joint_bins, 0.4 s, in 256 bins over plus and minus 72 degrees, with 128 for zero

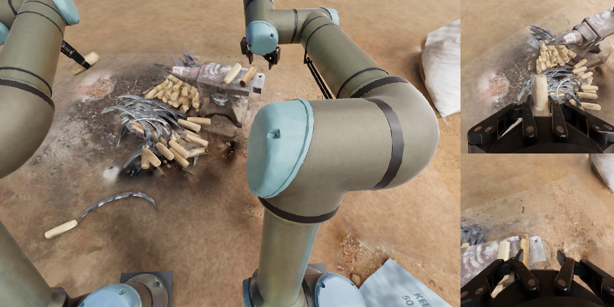R joints 91 -61 69 -115 -102 -149, 761 -164 459, 27 -22 -94, -53 -85 5, 78. L joints 103 -51 50 -102 -103 -127, 770 510 468, 24 -18 -95, -65 -76 -2, 39. Camera 77 -4 957, 50 -4 -87, -4 -100 2

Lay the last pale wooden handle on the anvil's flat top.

113 114 146 120 132 113 255 114 122 136 124 132 110 0
